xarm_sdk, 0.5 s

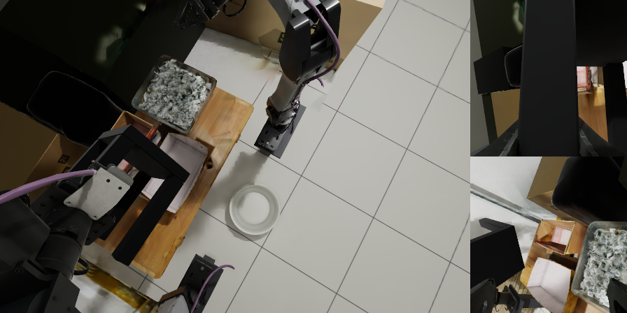R 315 -314 727, 49 78 -38, 31 -57 -76, 80. L 249 94 818, 49 -45 -75, -78 15 -61, 30. Camera 5 -1 1260, 8 -16 -98, -88 -47 0
right.set_servo_cartesian([314.8, -314.0, 727.5, -116.5, -31.6, -17.6])
right.set_gripper_position(757)
left.set_servo_cartesian([248.9, 94.0, 818.4, -140.8, -16.0, -113.9])
left.set_gripper_position(288)

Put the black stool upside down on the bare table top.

right.set_servo_cartesian([307.0, -320.9, 701.8, -121.9, -26.9, -15.7])
right.set_gripper_position(762)
left.set_servo_cartesian([228.2, 150.2, 776.0, -146.8, 20.7, -128.2])
left.set_gripper_position(0)
